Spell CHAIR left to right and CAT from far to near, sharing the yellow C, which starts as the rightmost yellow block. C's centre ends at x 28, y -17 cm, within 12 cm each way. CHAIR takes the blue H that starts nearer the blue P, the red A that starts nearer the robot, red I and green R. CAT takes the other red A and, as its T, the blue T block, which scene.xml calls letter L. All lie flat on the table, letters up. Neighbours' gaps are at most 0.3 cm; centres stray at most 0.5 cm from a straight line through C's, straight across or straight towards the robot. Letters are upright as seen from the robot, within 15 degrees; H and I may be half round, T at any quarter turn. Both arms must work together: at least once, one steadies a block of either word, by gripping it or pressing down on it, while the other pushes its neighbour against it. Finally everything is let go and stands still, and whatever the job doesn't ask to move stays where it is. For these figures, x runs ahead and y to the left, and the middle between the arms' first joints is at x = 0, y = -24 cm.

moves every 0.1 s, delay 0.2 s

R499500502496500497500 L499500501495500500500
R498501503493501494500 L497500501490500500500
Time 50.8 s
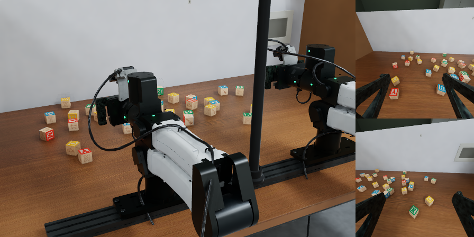C523 R566586550449506586586501551100 L457591500455509589589496545101

R495499507482501487500 L494496503479501494500
R493489510476502484500 L491481504474502490500
R490483515469503480500 L489472509468503486500
R488484518464504478500 L489472513464505483500
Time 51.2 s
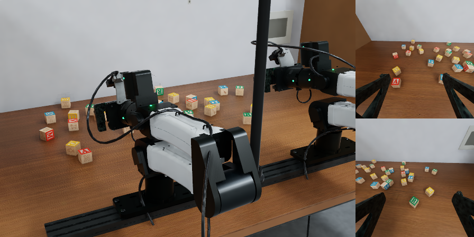C523 R565592550452529582586501550100 L456598499456533583588498547101

R487483522462505477500 L487474515464506482500
R485482524462506478500 L484474517466505483500
R484483524466505482500 L486477517474505488500
R484485523470505485500 L486478517483504493500
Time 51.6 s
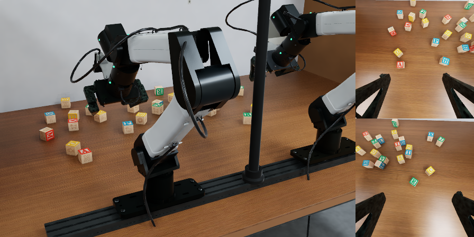C523 R563593553472580553588499548100 L453598498474581552588499547101

R486486519481504491500 L489482512492503499500
R488489517489504496500 L491484510499502502500
R492490510495503500500 L493486507502502503500
R493491507 L494486506502501503500
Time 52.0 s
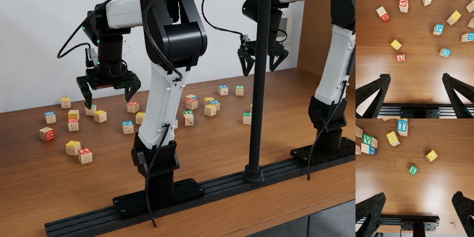C523 R561592558492598519589498546100 L451596501487594531589498545101

R494493505501501503500 L494487507502501503500
R494494504 L494487507503501503500
R495494504 L495490505503501503500
R496495504 L498495503
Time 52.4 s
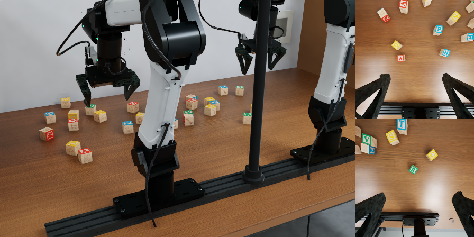C523 R560591559494599516589498545100 L451594502487594531590498544101

R497497503 L499497502
R498499501 L498497502
L498497501
L499498501
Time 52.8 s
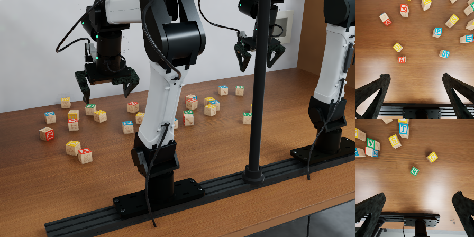C523 R559589560492598517590500544100 L450593502486594532590499543101

hold
hold
hold
hold
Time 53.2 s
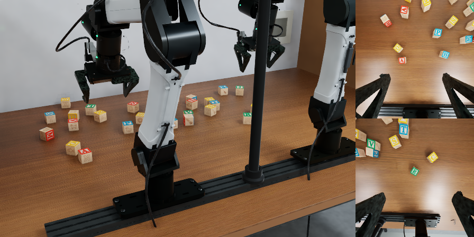C523 R559589560492598517590500544100 L450592503485593533590499543101

R501505505499496499500 L496501506500501500500
R503509510498491498500 L492503512
R506521523495478496484 L479510528497504499483
R508530535493466494484 L469518541495506498483
R508541543492454492474 L458525554494508497473
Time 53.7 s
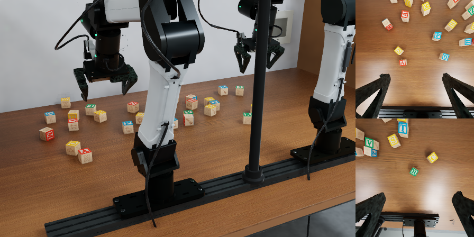C523 R559591562493599514588500547096 L448592506484593534591500542097

R508546546492447491481 L454528560494510496481
R507546538494452493479 L451527565494511497477
R506544529497459495488 L452528567495512496485
R505535515499472496494 L459531560495511496491
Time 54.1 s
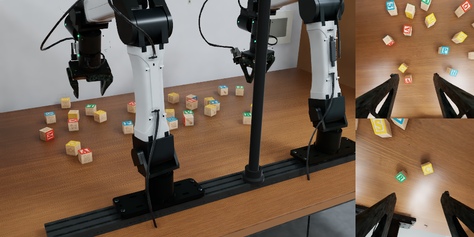C523 R562605576498600500565501576064 L433598525487595529593502536063

R504527508500482497500 L463534553496510495500
R505518501500490498500 L476538536496508495500
R506515496499494498500 L485540525497506496500
R508513493497496497500 L496538510497504495500
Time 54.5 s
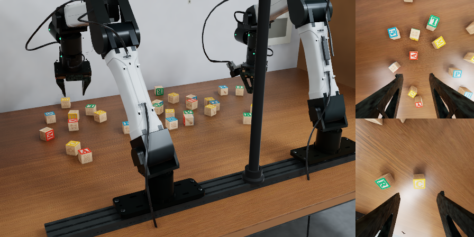C523 R562615583499600500544501590055 L417606546490596525596503526050

R507510493497497497500 L501533503498503495500
R507509494498497497500 L503524501499502496500
R507509494498498497500 L506521497498501495500
R507509494497498497500 L508522494497501494500
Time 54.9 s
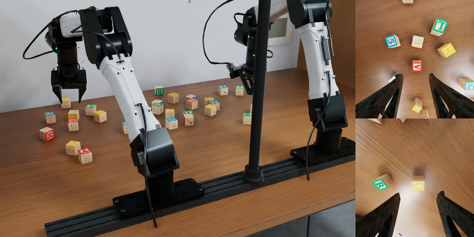C523 R562616583499600500541500591055 L413613552490596525597504523050

R506507495498498498500 L509522494497501493500
R504505497 L509521494497501493500
R502503498 L509521494497500493500
L507518495497500495500
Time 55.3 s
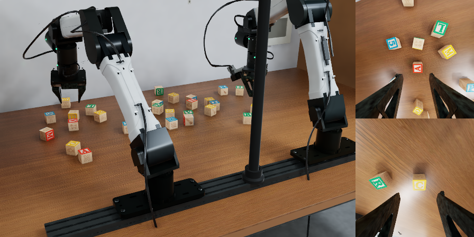C523 R564618581501600498540501592055 L413614552490596526597504522050

L504515496498500496500
L502509498
L501503499
L500500500
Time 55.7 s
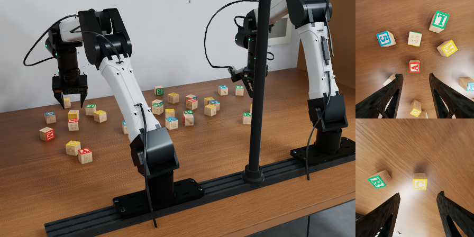C523 R564619581501600498539501592055 L415618551495597524598500522050

hold
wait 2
L500504500
L499508500
L499516499499499500500
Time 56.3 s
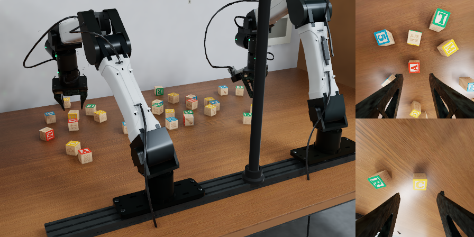C523 R564619581501600498539501592055 L415619551495597524598499522050

L499522499
L499529498498498500500
L499532498498498499500
L498527499498498499500
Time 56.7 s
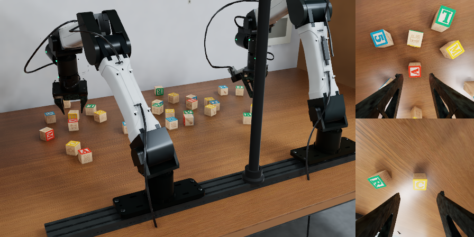C523 R564619581501600498539501592055 L414624551494597525598500522050

L498520500
L498510499
L498504499
L498502499
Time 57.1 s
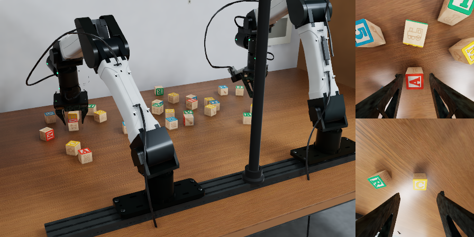C523 R564619581501600498539501592055 L414632551495597524598499522050

L498501499
L498501499
L498502499
L498501499
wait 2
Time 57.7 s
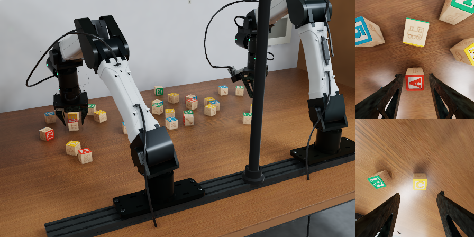C523 R564619581501600498539501592055 L414632551495597524597499523050

hold
hold
R501504500 L499500500500500501467
R502508500 L499500500500500501467
